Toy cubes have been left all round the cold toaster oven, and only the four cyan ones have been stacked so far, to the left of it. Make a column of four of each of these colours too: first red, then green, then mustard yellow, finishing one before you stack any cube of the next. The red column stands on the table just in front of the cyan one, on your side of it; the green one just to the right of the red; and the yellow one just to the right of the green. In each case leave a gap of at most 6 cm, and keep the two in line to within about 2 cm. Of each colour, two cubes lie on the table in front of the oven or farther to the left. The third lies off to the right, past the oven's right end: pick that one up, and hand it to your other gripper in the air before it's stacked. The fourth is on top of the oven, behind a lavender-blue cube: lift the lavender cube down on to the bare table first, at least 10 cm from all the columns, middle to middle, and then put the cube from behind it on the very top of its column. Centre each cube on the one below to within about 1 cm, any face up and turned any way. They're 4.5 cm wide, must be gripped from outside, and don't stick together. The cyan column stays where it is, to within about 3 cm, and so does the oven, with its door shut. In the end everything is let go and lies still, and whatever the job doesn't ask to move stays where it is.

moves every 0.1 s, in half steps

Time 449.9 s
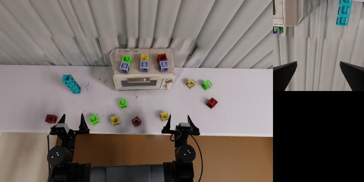C566 R552687299507507600400503507084 L425679299499504600400509499084

R495496524492498500500 L480514503490502501500
R491492548484496501500 L460530508480504503500
R486474567484494501500 L453542509474510503500
R484462573486494501500 L457540510476514503500
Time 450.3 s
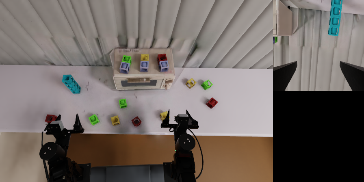C566 R551687308505520598400503505084 L416686300498518598400509497084

R484470575484494501500 L455538512482514505500
R484478573480494501500 L453536511484512507500
R484482571476494501500 L451536511488510507500
R482486571474492501500 L451536513490510507500
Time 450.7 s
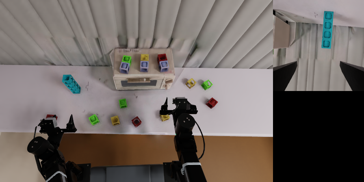C566 R548682322502533594400503501084 L406694301502531595400508500084

R482492569472492500500 L449540511490510507500
R482494569472492500500 L447540511491508510500
R482494567474492501500 L449544511492508508500
R482494567474494501500 L449544511494508506500
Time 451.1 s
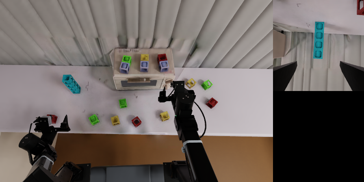C566 R546679336498547588400502497084 L395703303504538592400505502084

R482496567474494501500 L449546511494506506500
R482496567476494501500 L449546509496506506500
R482498565476494501500 L449548509498506504500
R482500565478494499500 L451548509498506502500
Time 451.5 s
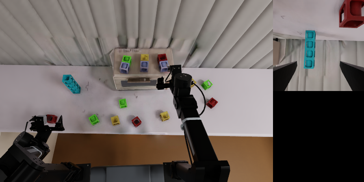C566 R543677347496558582400501494084 L385711305505541591400504503084

R483504559478494499500 L457544510498506502500
R485508553480494499500 L462542506
R485510545482494499500 L470538504498504500500
R488510541482496499500 L474534505498504500500
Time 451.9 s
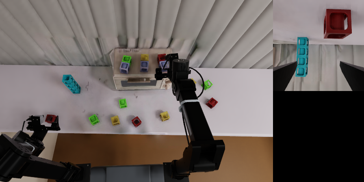C566 R541675358494566575400501491084 L376718307505543590400502504084

R488510535484496499500 L480530503496504500500
R488512531484496499500 L484532501496504498500
R489514525484496499500 L488530499494504498500
R491516524486496499500 L490528499494504498500
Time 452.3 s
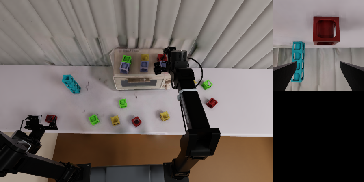C566 R540675365493572569401501489084 L371723308505545589400500506084

R493516514490496499500 L498520498
R493516512490496499500 L500520496496502496500
R493512514490496499500 L498520496494502496500
R493512514492498500500 L498518496494502496500
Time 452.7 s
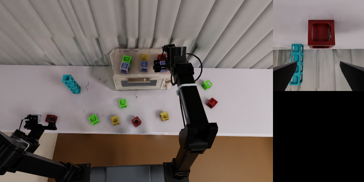C566 R539675368492575565401501488084 L369724309506547588400500507084

R493516512490498499500 L500520496494502498500
R493516514490498499500 L498522496494502498500
R493516512490498499500 L498522496494500498500
R493516512490496499500 L498520496494500496500
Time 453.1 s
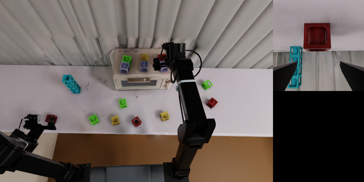C566 R539676370492578562401500487084 L367726309506549587400499507084

R494514508492496500500 L502518496494502496500
R496516504494498500500 L504514496
R496514502 L506514494
R496514502 L508514494
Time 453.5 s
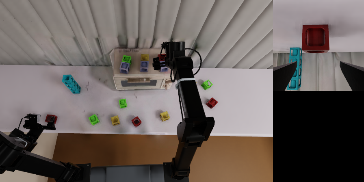C566 R538676370492579561401500487084 L367727309507550586400499508084

R496514504 L508512494
R496514504 L506512496
R498510502 L504508498
L504504498
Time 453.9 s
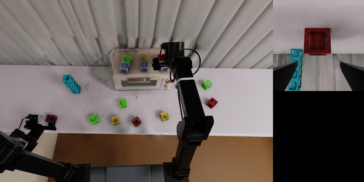C566 R538678370492580560401500486084 L367728308507551586400501508084

hold
hold
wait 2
R500518500 L500518500
R498534500 L498534500
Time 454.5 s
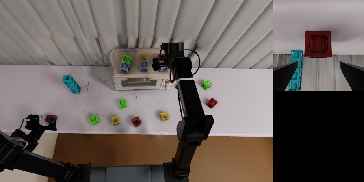C566 R538680370492580560401500486084 L368731308508551586400502508084

R498544500 L498542502
R498538502 L496538504
R500528502504500500460 L498530504504500502460
R500520502504500500460 L500524504502500502460
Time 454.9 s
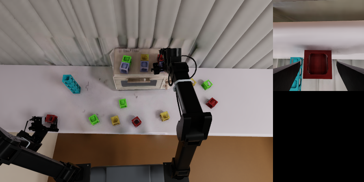C566 R538688370492580559401500486061 L367738308508551586400502508061

R500506504504500500460 L500510504502500502460
R500498502502500502473 L500502502502500500474
R500494502502500502481 L500500502502500500481
R502496500502500500481 L502500502500500500481
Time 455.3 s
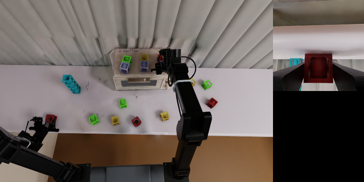C566 R538689370491580559401500486045 L367739308507550586400501508044

R502496500502500500481 L502500502500500500481
R502496500
R502478492 L500476500
R505462482 L500452500
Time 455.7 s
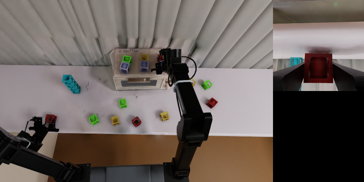C566 R538687369491580560401500486045 L367736308507550586400501508044

R505450476 L500434502
R503448476 L502434500
R501468482 L504462500
R501488490 L504488498
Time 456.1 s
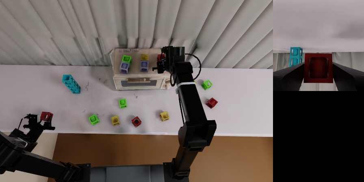C566 R538679366492579561401500486045 L367726308507550586400500508044

L502500498
hold
hold
hold
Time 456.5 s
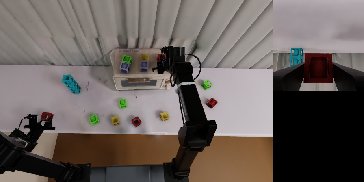C566 R538679366491579560401500486045 L368727308507551586400501508044

R522498493 L511502511
R545494486 L523506519500498500490
R563494480 L532508530
R569498478 L532510534500494500490
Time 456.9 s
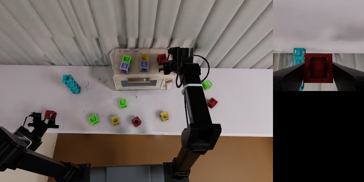C566 R546678364492579560401500487045 L372728311508551586400501508044

R565508476 L532508536500494500490
R564516474 L530508534500494502490
R561522475 L530506534500494502490
R559524477 L530506534500492502490
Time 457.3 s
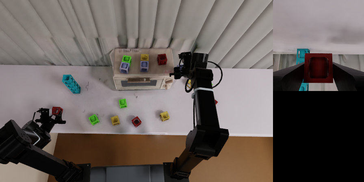C566 R561682358492580559401499487045 L380730318506551586400501506044

R555532477 L530504536502492500490
R553536475 L530504536502492500490
R547542477 L530504534500494502490
R545544478 L530502534500494502490
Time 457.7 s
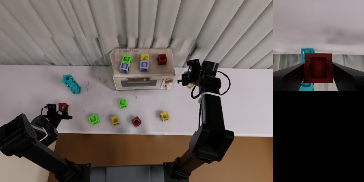C566 R570688353492580559401499487045 L386731324504551586400501504044

R541548478 L526502532500492502490
R539550478 L525502527502492500490
R535552480 L519502525502494500490
R533556480 L517502523502494500490
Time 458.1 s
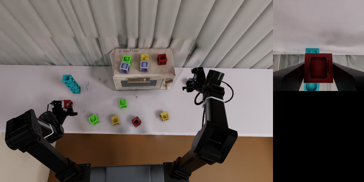C566 R579699348492580560401499487045 L392731330502551586400501502044

R531562480 L517500521500494502490
R529562480 L517502519
R527562481 L513502519
R525562481 L511504517502494502490
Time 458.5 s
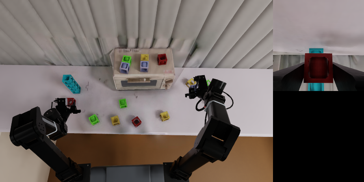C566 R584710344491580560401499487045 L396732333501551586400501501044

R523564481 L509506513502494500490
R523562481 L507508512502494500490
R519558483 L502510508502494502490
R515552485 L500510504
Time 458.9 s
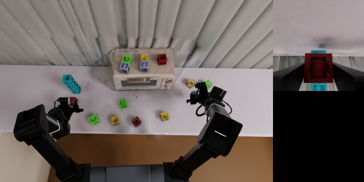C566 R589722340492580560401499487045 L398734335499551586400501499044

R511546489 L496510502
R509542490 L496510502
R506536492 L496510502
R504534492 L496508502
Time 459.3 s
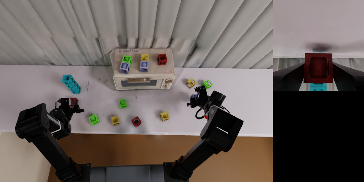C566 R592730337492579560401500487045 L398737335499551586400501498044

R500530494500498500490 L496506502
R498528494 L496506502
R496518496 L498502502
R496516498 L498502502
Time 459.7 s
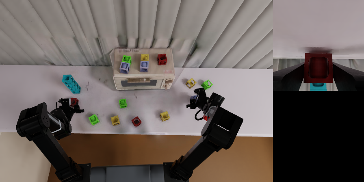C566 R593734337492579560401500486045 L398738335499551586400501498044

R496516498 L496504502
R496516498 L498504500
R496516498
R496516498
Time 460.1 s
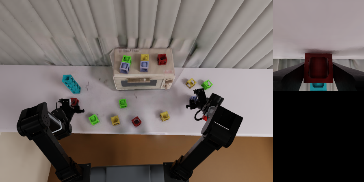C566 R593737337492579560401500486045 L398739335499551586400501498044

R494516498 L496498502
R494516498 L496498502
R494512496
R494508496
